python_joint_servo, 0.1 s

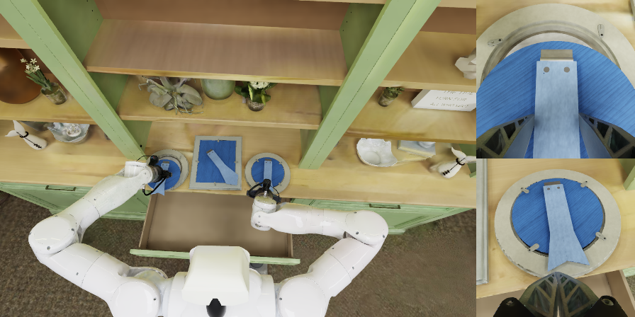R joints -2 -36 -18 -132 131 -9 -78, 418 -155 293, 58 -11 -81, -18 -98 0, 0. L joints -20 -24 43 -97 -122 35 26, 503 340 254, 42 -2 -91, -4 -100 0, 39. Camera 41 -38 1353, 46 1 -89, 4 -100 1
right.servo_j([-0.038, -0.633, -0.323, -2.300, 2.283, -0.153, -1.361])
right.gripper.move(0.000)
left.servo_j([-0.353, -0.417, 0.759, -1.691, -2.128, 0.619, 0.449])
left.gripper.move(0.039)

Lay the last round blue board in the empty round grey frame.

right.servo_j([0.033, -0.631, -0.379, -2.320, 2.312, -0.180, -1.351])
left.servo_j([-0.341, -0.433, 0.756, -1.665, -2.136, 0.604, 0.446])
left.gripper.move(0.026)
